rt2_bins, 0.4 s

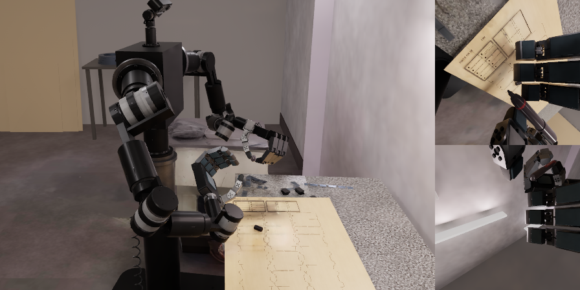R 337 -185 266, 87 23 44, 50 -47 -73, 39, tips -112 -65 131, -108 -110 133, -82 -127 132, -59 -146 124. L 382 0 227, -37 -39 -84, 93 -17 -33, 8, tips -112 72 125, -95 95 122, -62 100 115, -41 119 109. Base. Camera 486 -1600 875, -15 93 -34, 99 16 0

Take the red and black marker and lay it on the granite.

0 125 105 125 128 128 128 170 128 128 128 128 128 128 128 128 128 128 128 128 137 157 112 175 102 206 239 128 128 128 128 128 128 128 128 128 128 128 128 128 128 128
